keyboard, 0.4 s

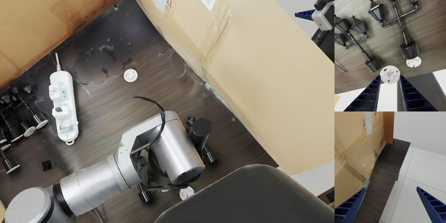R 267 779 371, -66 56 50, 59 -1 81, 103. L -7 944 33, -7 98 -19, 99 8 8, 37. Camera 1013, 0 97 23, 100 0 0

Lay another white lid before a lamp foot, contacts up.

L> a11 f22 s75 k19 q11 l8 x2
